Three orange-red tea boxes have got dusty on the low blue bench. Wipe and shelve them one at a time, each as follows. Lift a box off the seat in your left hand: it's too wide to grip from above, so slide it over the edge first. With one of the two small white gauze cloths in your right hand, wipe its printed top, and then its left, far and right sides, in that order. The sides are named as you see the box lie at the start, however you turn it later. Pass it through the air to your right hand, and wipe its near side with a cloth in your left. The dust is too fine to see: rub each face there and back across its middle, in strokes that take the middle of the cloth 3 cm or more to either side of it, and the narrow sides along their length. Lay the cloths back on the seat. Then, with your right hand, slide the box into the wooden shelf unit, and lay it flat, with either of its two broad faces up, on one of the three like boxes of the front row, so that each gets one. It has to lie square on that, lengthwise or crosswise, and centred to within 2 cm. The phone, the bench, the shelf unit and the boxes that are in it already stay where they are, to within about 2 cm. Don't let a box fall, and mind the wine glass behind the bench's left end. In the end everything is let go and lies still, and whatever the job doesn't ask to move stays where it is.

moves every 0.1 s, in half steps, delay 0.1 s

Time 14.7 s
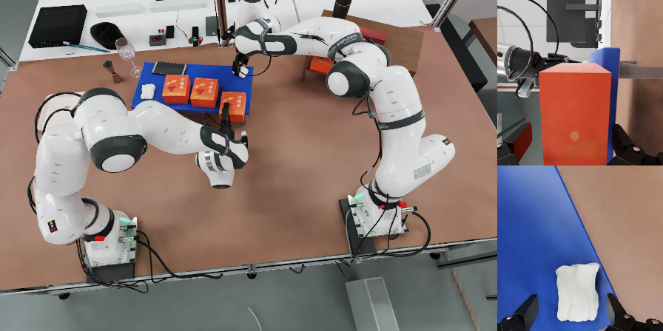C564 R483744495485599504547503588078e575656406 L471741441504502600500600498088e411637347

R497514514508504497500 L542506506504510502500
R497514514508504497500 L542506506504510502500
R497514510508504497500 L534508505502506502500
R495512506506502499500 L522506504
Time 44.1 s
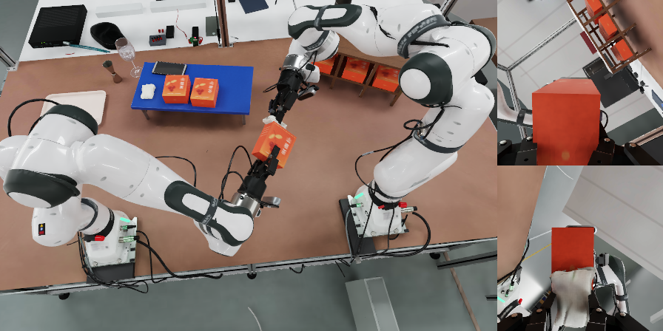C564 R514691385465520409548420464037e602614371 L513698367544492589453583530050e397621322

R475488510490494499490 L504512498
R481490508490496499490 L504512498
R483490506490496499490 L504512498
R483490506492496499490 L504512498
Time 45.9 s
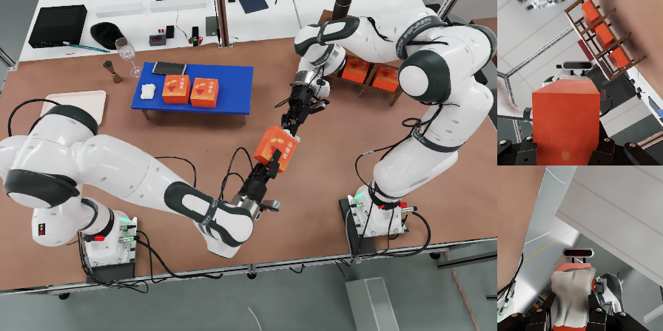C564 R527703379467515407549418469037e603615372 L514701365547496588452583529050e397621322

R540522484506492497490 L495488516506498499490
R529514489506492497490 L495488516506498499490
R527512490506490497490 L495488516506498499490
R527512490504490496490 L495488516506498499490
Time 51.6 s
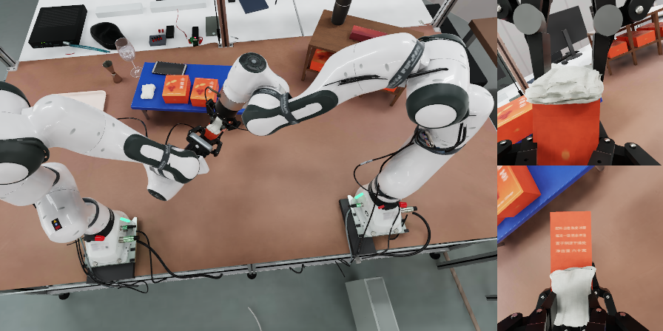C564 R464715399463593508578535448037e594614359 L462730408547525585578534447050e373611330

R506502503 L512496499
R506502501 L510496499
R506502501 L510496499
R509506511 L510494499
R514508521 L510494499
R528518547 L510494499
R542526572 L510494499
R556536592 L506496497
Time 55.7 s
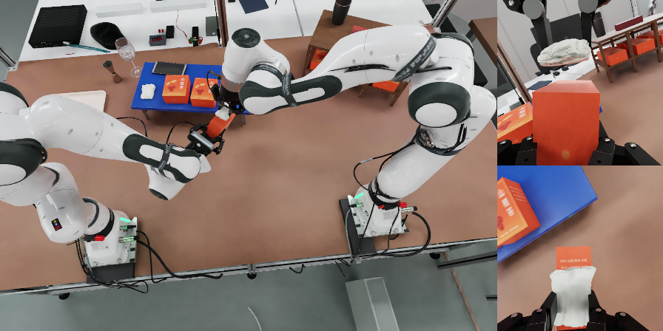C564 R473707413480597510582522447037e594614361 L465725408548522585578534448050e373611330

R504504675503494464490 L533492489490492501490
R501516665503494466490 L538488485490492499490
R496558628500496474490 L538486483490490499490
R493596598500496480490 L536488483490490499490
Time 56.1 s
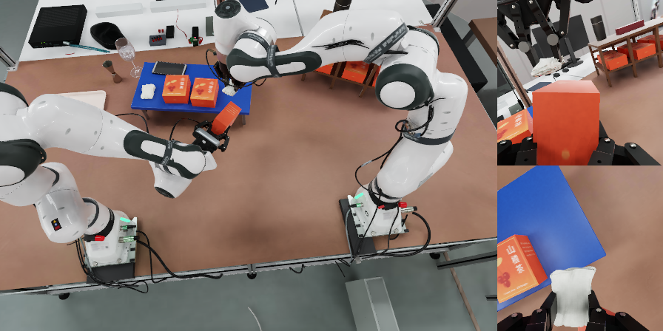C564 R478709441498599512585508448037e585623376 L470721409546522586580532449050e373611329

R492626568501496484490 L536490483488490499490
R493640550503494484490 L536490483488490499490
R489616535505494490490 L536490485488490499490
R485590527504496496490 L536490485488490499490
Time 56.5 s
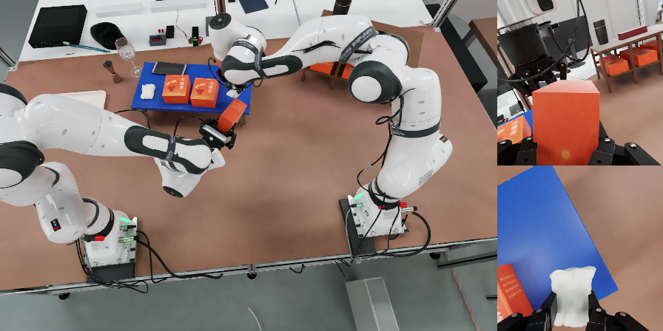C564 R479732453508599511585499448037e576634387 L476715408544522587582529451050e373611328

R484552517 L536492485488492501490
R485526511506498501490 L538492485488492501490
R485508507506498501490 L538494485488490501490
R486502503506500503490 L538494483488490499490
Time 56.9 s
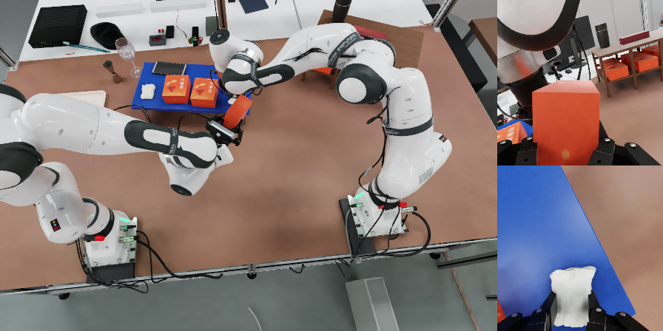C564 R479746455510599510586497449037e572640391 L481710408541523588584527453050e373611328

R486496503506500503539 L540496484488490499490
R488494503506500503539 L542500484488492499490
R488494501506500503539 L541502486488492501490
R488494501506500503533 L543504486488492501490
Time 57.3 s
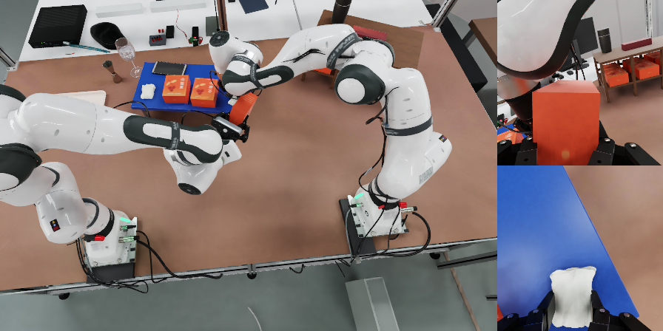C564 R479747455510599510586497450049e571641391 L487703407539523589587524456050e373611327

R490480501506500503521 L541510488488492501490
R490466501506500503509 L543510490490492501490
R490434501506500503500 L535516493490492501490
R492404501 L528524497492492503490
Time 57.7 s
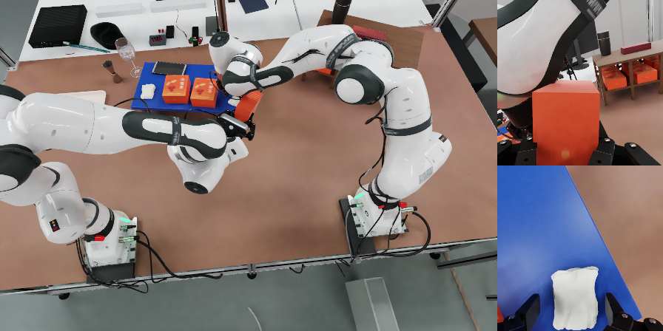C564 R478747456509599511586497449076e571641391 L491698406538525589588521457050e374611327

R500372496500498504500 L518536496492494503490
R511350487493496505500 L514544495491494505490
R530344475474488518500 L511548493491494505490
R549344466457482528500 L511548493491494505490
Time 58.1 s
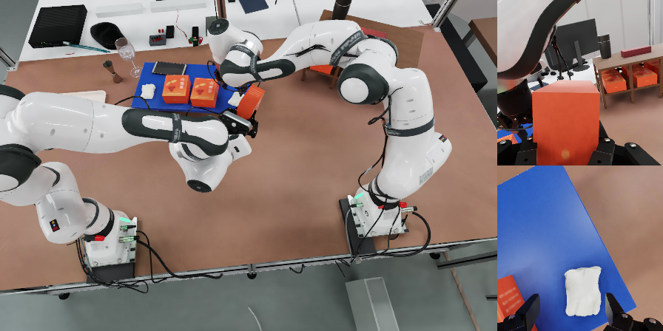C564 R477734457507599510586500449076e574638390 L493696406537525589588521458050e374611327

R570354460442478539500 L511548493491494505490
R582366455436476544500 L511546493491494505490
R584382439433478546513 L511540495494496503490
R577394425433478548513 L508528499
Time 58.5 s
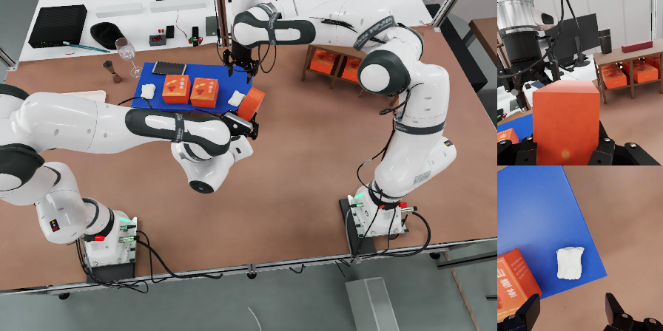C564 R486715455487597480590503457076e586631391 L493699405536528589589521458050e376612328

R567408408433480548513 L504516500
R562416397433482548500
R559426387433486550500 L498494500
R557434381435488550500 L496490498
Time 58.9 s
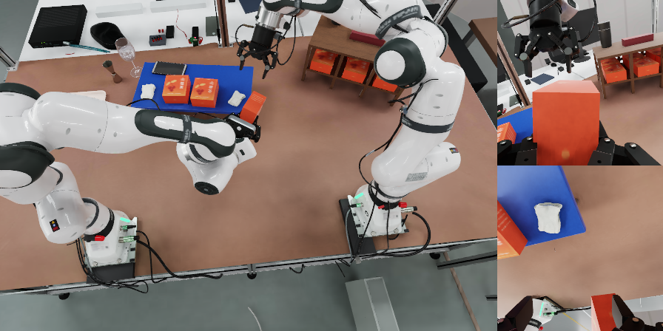C564 R497703446468577445592510461088e597628394 L495703405534529589589521459050e379613329

R546452376444492545500 L496492498
R532468370452494540500 L494494497
R504488372469496527500 L494494497
R484504374484496517500 L494494497
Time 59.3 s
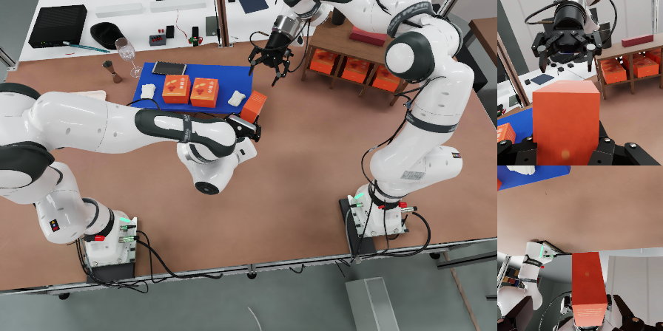C564 R503699432456547424590519460088e604627396 L495703405534529589589521459050e379613329

R470508387495498508500 L494494497
R465510404 L494494499
R469508425506502503500 L492496499
R475504439508504503500 L492498499
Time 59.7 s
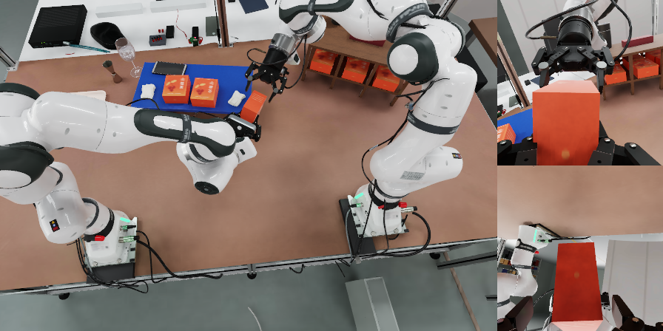C564 R499703417456539419590519461088e604625393 L495702405534529589589521459050e379613329

R486498459508504503500 L492502497
R493492471508504503500 L494504497
R496488480508504503500 L494504499
R496486484506504503500
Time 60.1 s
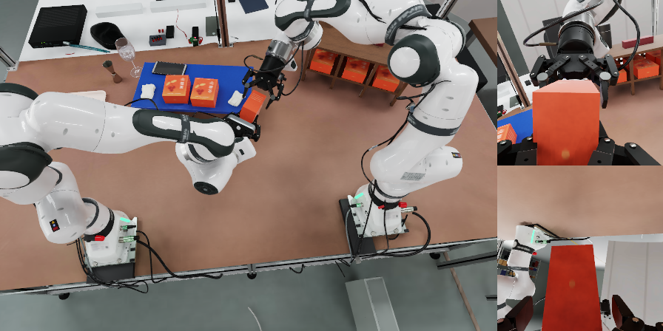C564 R497705413456540419590519461088e603624391 L494702405534529589589521459050e378612329

R495486486506504503500
R495486486506504505500
R499488486506502503500
R501490488
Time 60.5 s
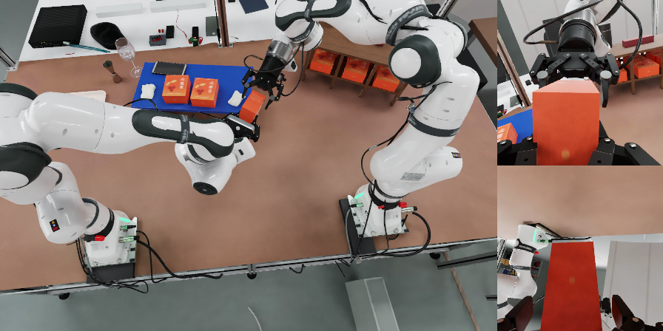C564 R496704412455539420589521460088e603623390 L494702405534529589589521459050e378612329

R501492494
R500496498
hold
R500502504
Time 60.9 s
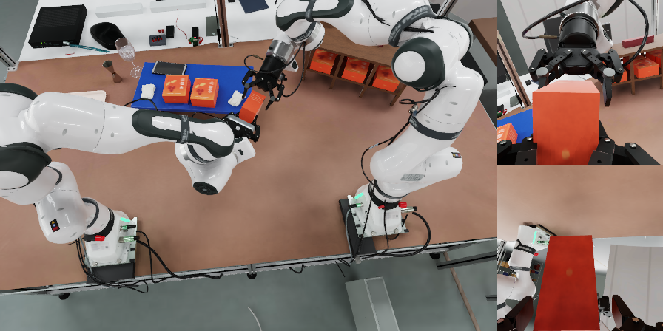C564 R497703410455542421589521460088e603621386 L494702405534529589589521459050e378612329

R500502504
R500502504
R497500506
R498500504
R498500504
R496500502
R496500502
R496498502
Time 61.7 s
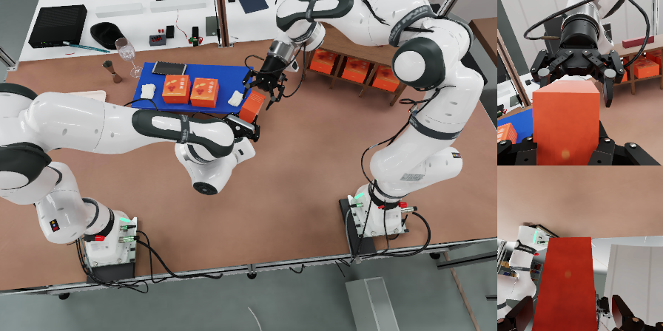C564 R497703411454541421589521460088e603621386 L494702405534529589589521459050e378612329

R498496504
R498496502
R498496500
hold
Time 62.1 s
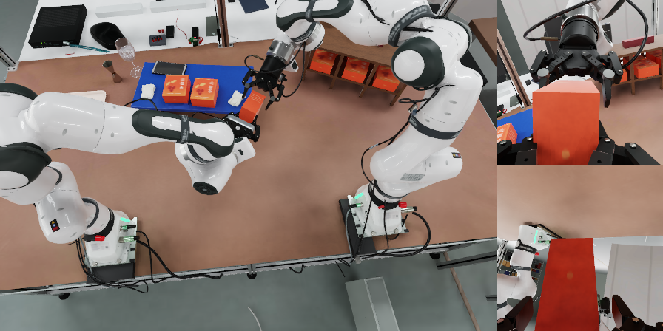C564 R497703411454541421589522460088e603622387 L494702405534529589589521459050e378612329

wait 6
R500500498
R500502496
hold
hold
R500502498500500500460
R500502498500500500460
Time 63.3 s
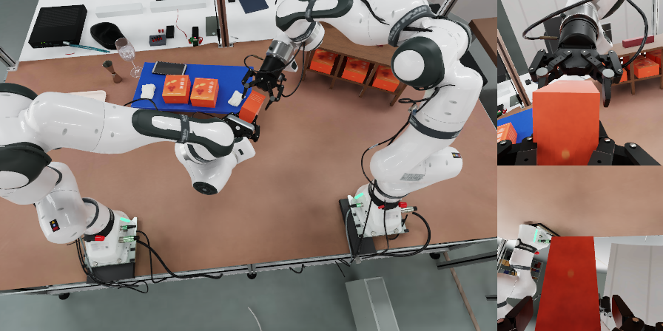C564 R496703411454541421589522460088e603622387 L494702405534529589589521459050e378612329

R500502498500500500460
R500502498500500500460
R500502498500500500460
R498500496500500500460 L504498498
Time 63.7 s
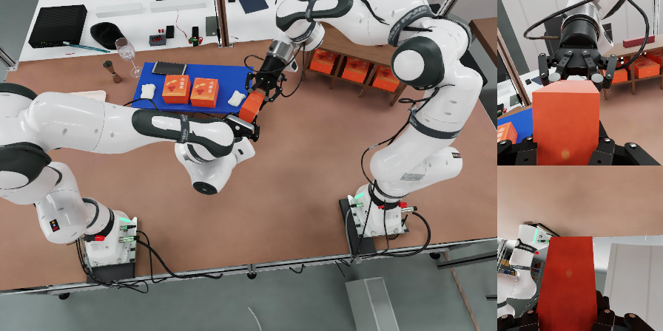C564 R497703411454541421589522460050e603622387 L494702405534529589589520459050e378612329

R498500496500500500460 L504498498
R498500496500500500460 L504498498
L504498498
L504498498
L504498500
L504498500
L504498500
L504498500
L504498500502500502528
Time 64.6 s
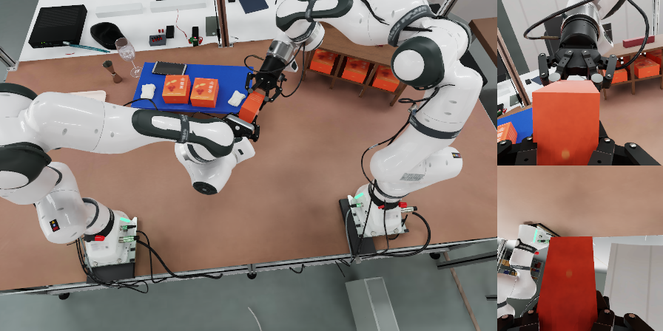C564 R497703411454541421589522460050e603622387 L494702405534529589589520459050e378612329

L504498500502500502528
L504498500502500502528
L502500500500500502522
R501498508 L498506498500500502510
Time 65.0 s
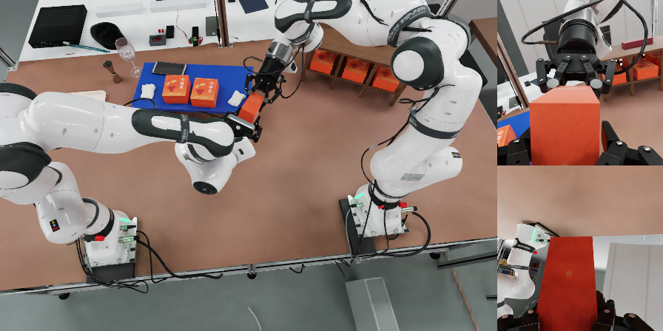C564 R496704409455540420590521461050e603622387 L495701405535528589589521459073e378612329

R505496514 L496510498
R504496516 L496510498
R505496514 L496510498
R503498510 L496510498
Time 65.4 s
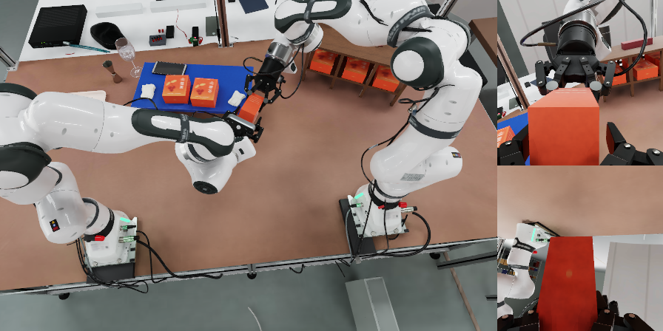C564 R496703409455540420589521460050e603622387 L495701405535528589589521459077e378612329

R501498506 L496510498
L496508498
L496506500
L498504500
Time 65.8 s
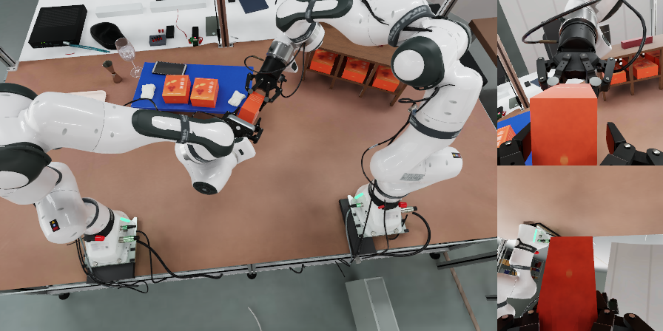C564 R497703410454540421589521460050e603622387 L494702405535528589588522458077e378612329

hold
L495496489
L490492477
L475482447
R500502498 L459472424498496500500
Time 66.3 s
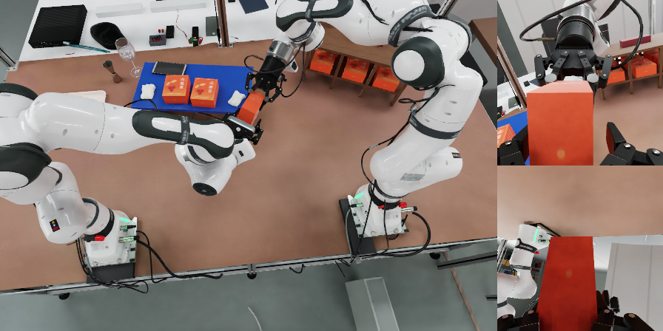C564 R497703411454540421589522460050e603622387 L495703403536529589588522458077e377612328

R508514501491504493490 L418462436495486508500
R516526503481508486490 L383452459495476516500
R525544508466516479490 L345454506487466527500
R531558513452520473490 L319460542481460534500
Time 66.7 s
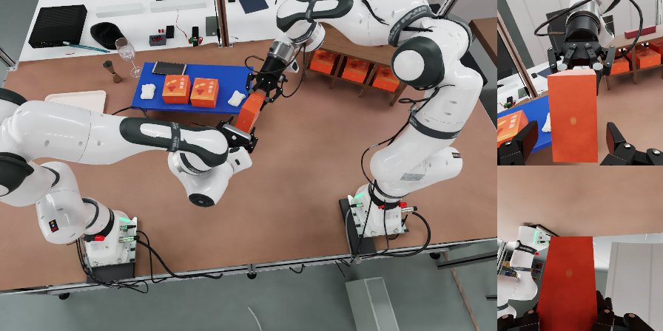C564 R498704411454540421589518457050e603622388 L486701395527534590589525463077e371611324

R531566515444526475490 L307470566474458538500
R531568515438528476490 L302480578468458537500
R527564515436530478490 L304494582465458533500
R525558514438532480490 L308504579461460529500
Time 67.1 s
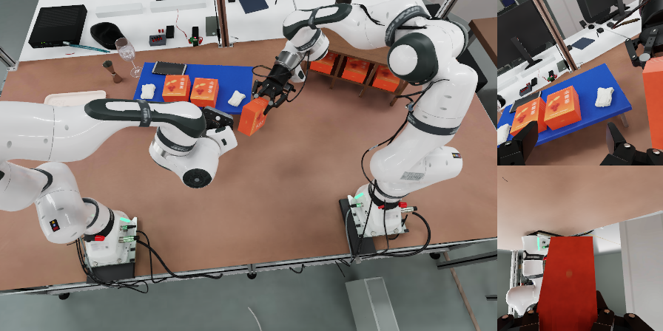C564 R502714413447528420582495444050e605626394 L460698405499549587589540478077e360609319

R519552512439534482490 L314514575458464524500
R517550510441536485490 L316518573454466520500
R513550509441538487490 L318520574452468516500
R509552509443538489490 L321520572451470510500
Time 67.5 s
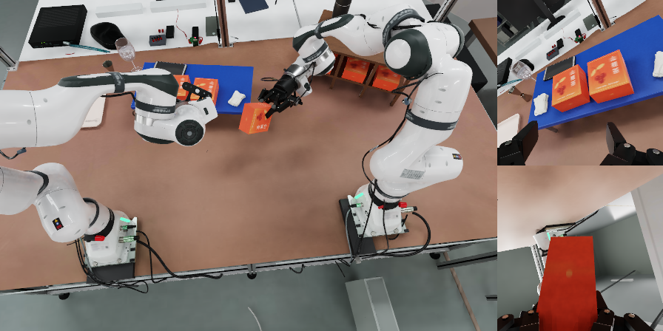C564 R505722416434511426569472434050e607631401 L433702419475564572586549486077e353609319

R505552509443540491490 L325518570451472504500
R501552508442540493490 L331516571450474497500
R497550508442540497490 L339514573453476490500
R495548508444540501490 L344514578453478486500
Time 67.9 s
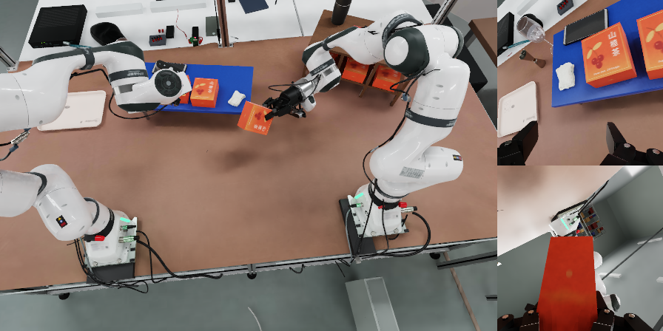C564 R505729418419496441553452430050e610635405 L404707430462579548586550486077e350609321

R495544508445536503490 L348516580458480480500
R495540506449532505490 L351520587460480476500
R496528502461522504490 L369530596463480470500
R496518500474514504490 L386540606465480467500
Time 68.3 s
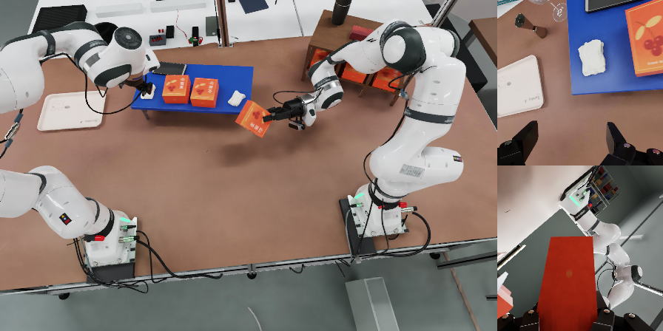C564 R504735420409484461540436434050e612640410 L379710440467591524591538485077e348609325

R498506496484506504490 L445562621469480463500
R499498494490502503490 L498582634473480461500
R499496492492500503490 L548598635481482464500
R499496490492500503490 L576608634487484469500
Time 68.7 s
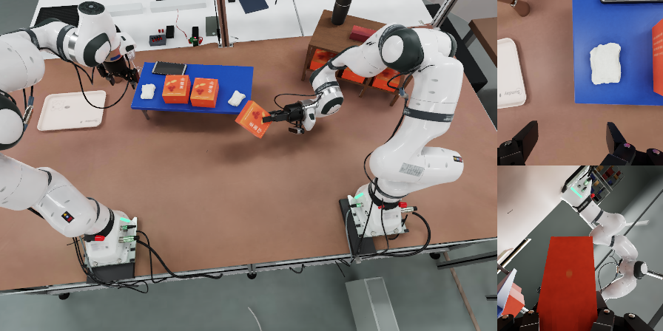C564 R504737421408481466537432436050e613643413 L369719453488599505599513490077e355611338

R499496490494500503490 L566604607492490479500
R499496490494500503490 L547594581495494487500
R499494494494500503490 L523578552499496492500
R500496498 L509564533501496494500
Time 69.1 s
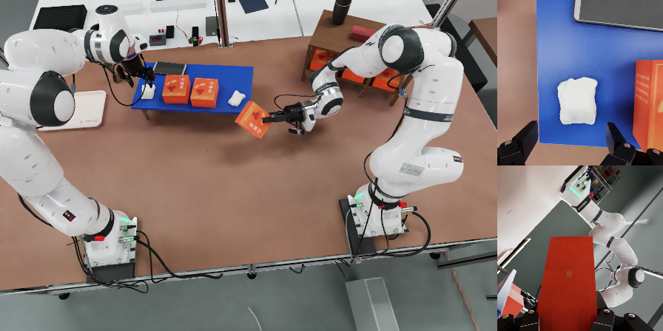C564 R504737420408480467537432437050e613643413 L379736466498600499600502494077e369618357

R500496500 L500550522503498494500
L498540518503498494500
L501526514503498494500
L501516512503498494500
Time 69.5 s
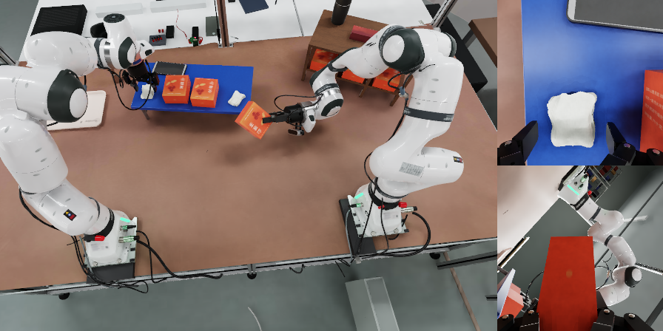C564 R504737420408479467538431439050e614644413 L379745468498600499600502495077e372622362

L501506510503498494500
L501502510503498494500
L501500510503498494500
L501500510503498494500
L501500510503498494500
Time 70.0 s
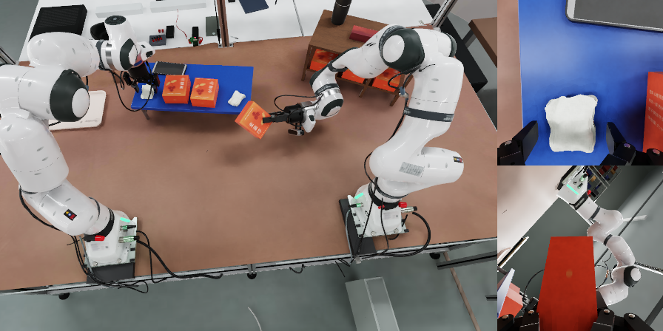C564 R504737420408478467538431439050e614644413 L379746468498600499600502495077e373623363

L499500508
L499500506
hold
hold
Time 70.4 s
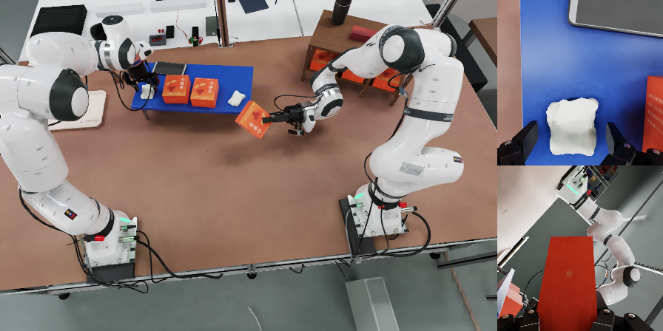C564 R504737420408478467538431439050e614644413 L379746469500600500600500496077e372623363

hold
hold
hold
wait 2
L500500500500500500460
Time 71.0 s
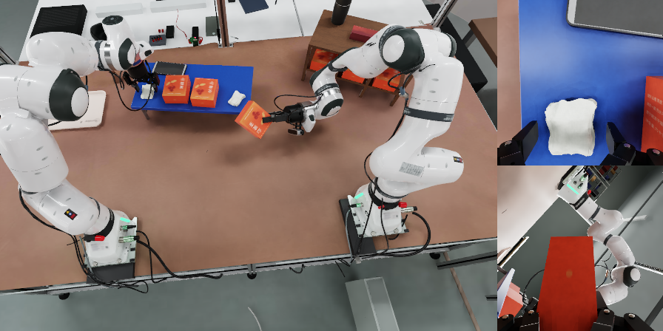C564 R504737420408478467538431439050e614644413 L379746469500600500600500496077e372623363

L500500500500500500460
L500500500500500500460
L500500500500500500460
L500500500500500500460
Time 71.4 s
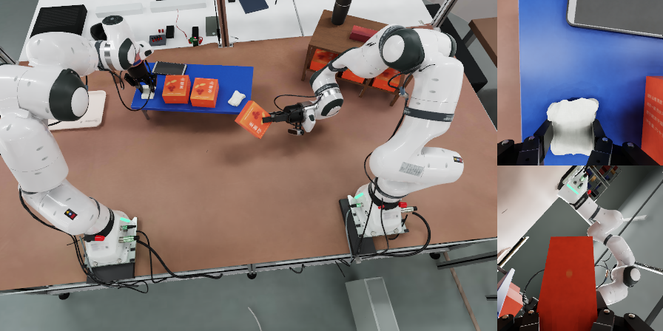C564 R504737420408478467538431439050e614644413 L379746469500600500600500496044e372623363

L500500500500500500460
L500500500500500500460
L500500500500500500460
hold
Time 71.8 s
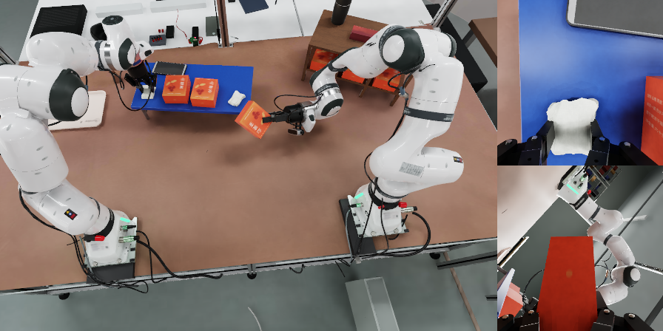C564 R503737420408478467538431439050e614644413 L379746469500600500600500496042e372623363

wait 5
L500492500
L500484500
L502450500
L504418496
L536400481499508492490
L564394464497514486490
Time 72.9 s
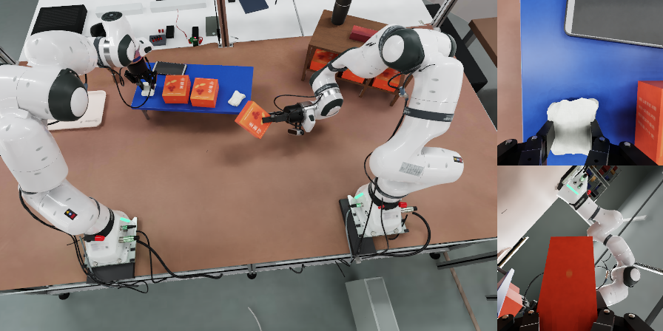C564 R503737420408478467538431439050e614644413 L381742471501600501600499495042e372622363

R502500500 L610412444498522474490
R502500502 L649434429499528466490
L670456419498532460490
L675468412498536460490
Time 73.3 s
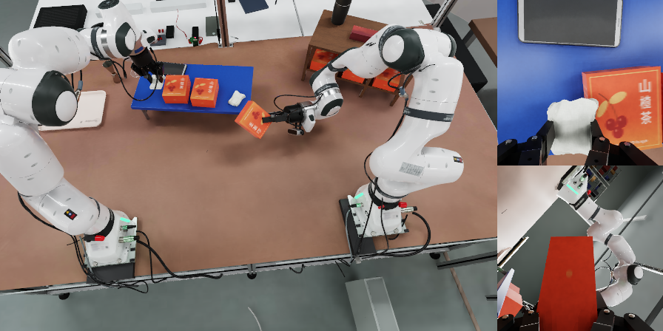C564 R503737420408478467538431439050e614644413 L398730468515599501598485484042e370619357

L671472411498536460490
R502500500 L669468415500536460490
L666466417502534460490
R502500500 L666464419502534460490
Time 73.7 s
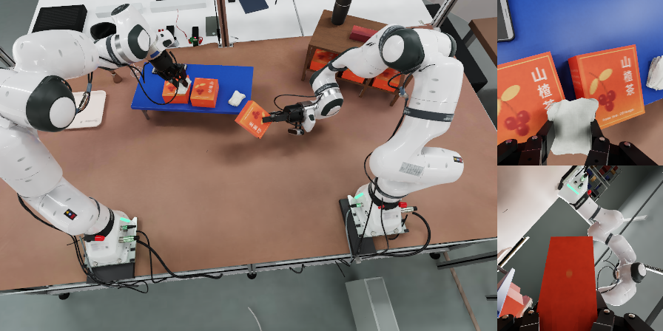C564 R504737421408479467538431439050e614644413 L427727458537593495587464467042e371618355

L664464421502534460490
L664464425502534460490
R502500500 L665468429502534460490
R502500500500500498490 L669472435500536460490
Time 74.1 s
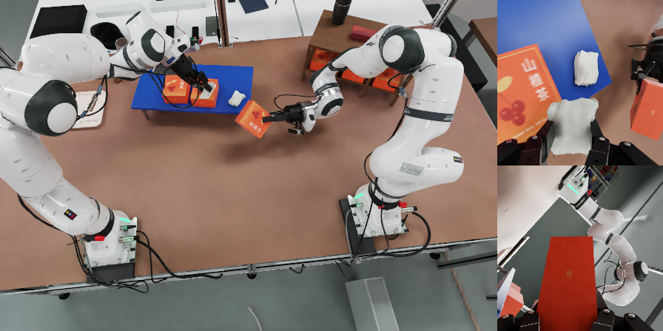C564 R504737421408479467538431439050e614644413 L454722447556582488569446452042e374618354

L668476441500536462490
L666478447499534464490
L628484464499528472490
L593486474498520480490
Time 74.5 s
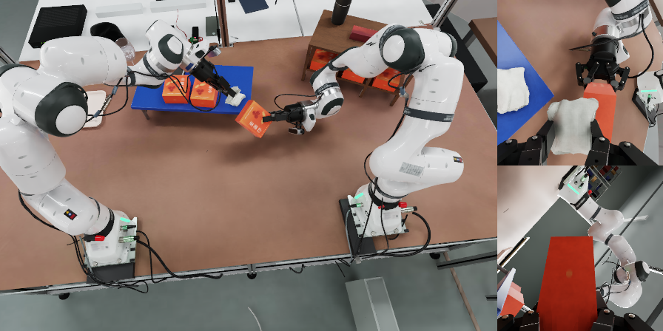C564 R504737421408479467538431439050e614644413 L480718438569569478547434441042e379621357

L551490487499512488490
L525492492499508494490
L515494491
L515498489
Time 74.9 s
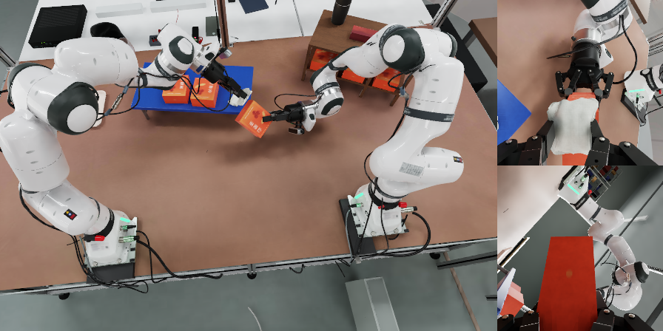C564 R504737421408479467537431439050e614644413 L489718436572565475539432438042e382624361

L519502488
L523506486
L529512487
L533516487
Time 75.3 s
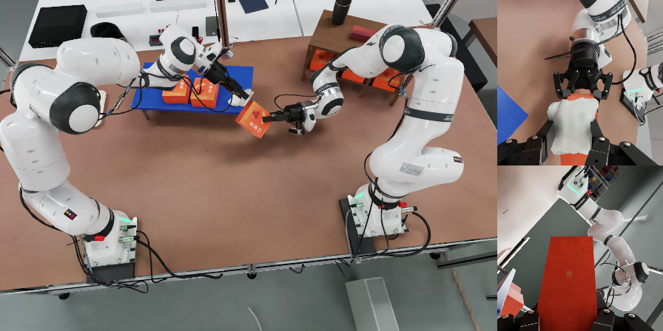C564 R504737421408479467537430439050e614644413 L490719435572564474538431438042e383625362

L533516489
L531516491
L523508492
L517502494
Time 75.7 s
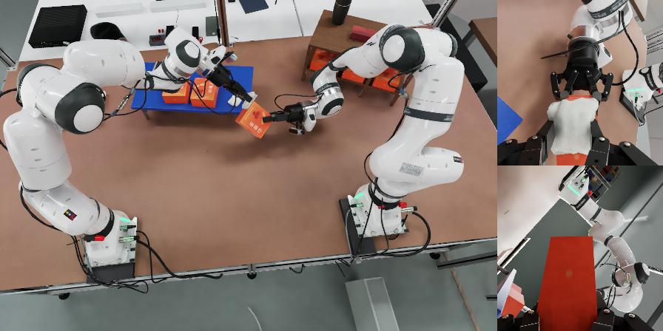C564 R504737421408480467537430439050e614643413 L494722434572564473538431438042e385627363

R498496502 L515500493
R498496502 L513498493
R498496502 L513498493
R498496500 L513500493
R498496500 L511500493
R496496502 L511500493
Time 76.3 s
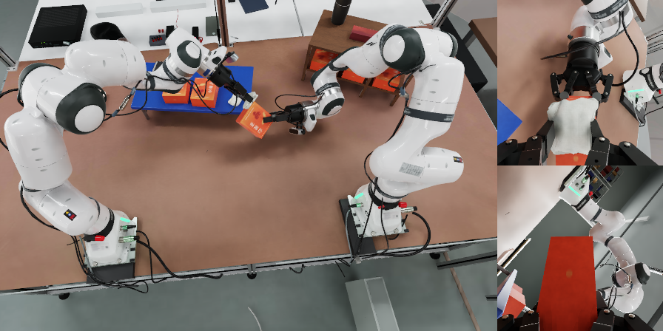C564 R504737421408480467537430439050e614643413 L494722434572564473538431438042e385627363

R496494502 L509500493
R496494502 L509500493
R496494502 L507502493
R496494502 L507502493
R496494502 L499506486
R496494502 L492508477
R496494502 L474518453
R496494502 L454528429
R496492504 L434538406
R495490508 L418546386
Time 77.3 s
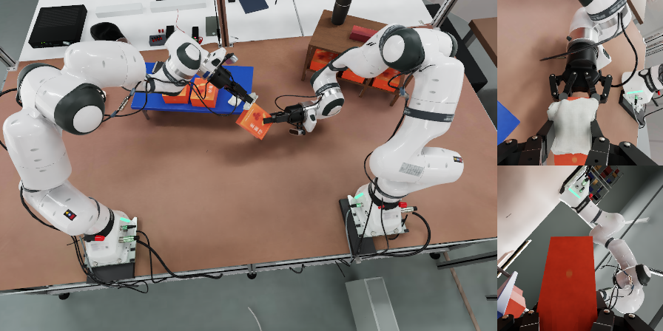C564 R504738420408481466537430439050e614643413 L494722433574563474537431438042e384626362

R499488514500504504490 L409550375497504506490
R500486518499506506490 L408548371495504506490
R502486520499506506490 L420540386495504506490
R502486520499506506490 L434530406497504506490
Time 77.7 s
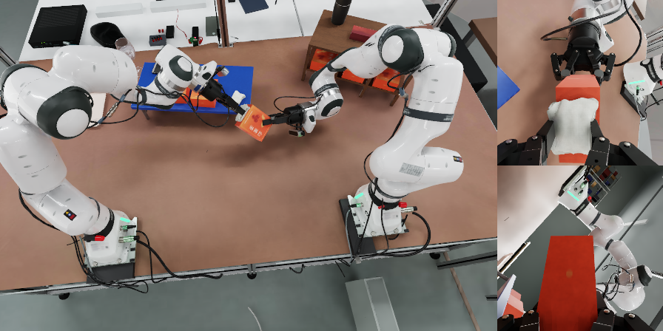C564 R504738418408481465537430439050e613643413 L485728422574563475538431438042e381621356

R502486520499506506490 L454516431
R502488518500506504490 L466506451
R501494512 L473502461
R499498506 L477502466
